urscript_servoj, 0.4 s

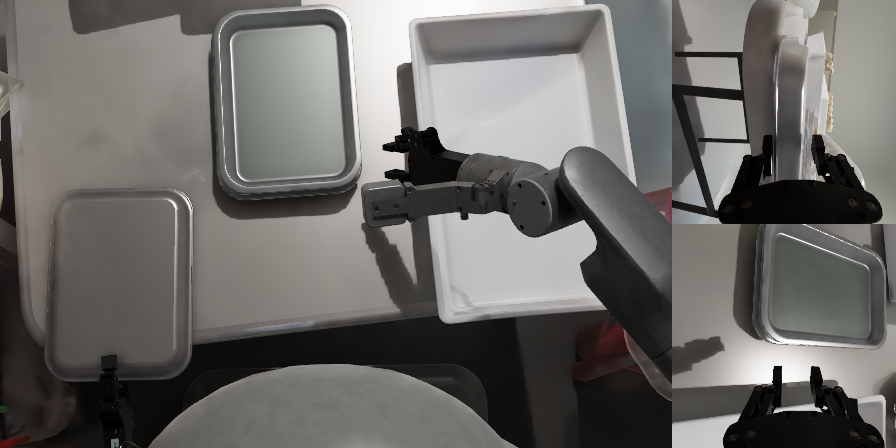R joints 16 40 -41 -102 -21 13 48, 416 -80 119, 36 56 -74, 87 9 49, 26. L joints 51 11 10 -81 -108 -13 -53, 181 271 19, 98 13 -17, 17 1 98, 35. Camera 118 -2 1200, 20 0 -98, -2 -100 0
servoj([0.2795, 0.7050, -0.7136, -1.7877, -0.3686, 0.2286, 0.8329]) # right
rq_move(160) # right
servoj([0.8835, 0.1993, 0.1750, -1.4096, -1.8918, -0.2278, -0.9175]) # left
rq_move(125) # left

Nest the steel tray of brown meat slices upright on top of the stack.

servoj([0.2519, 0.8533, -0.5285, -1.5452, -0.1475, -0.2671, 0.8863]) # right
rq_move(157) # right
servoj([0.9592, 0.2028, 0.1512, -1.5592, -1.8739, -0.2350, -0.9367]) # left
rq_move(137) # left
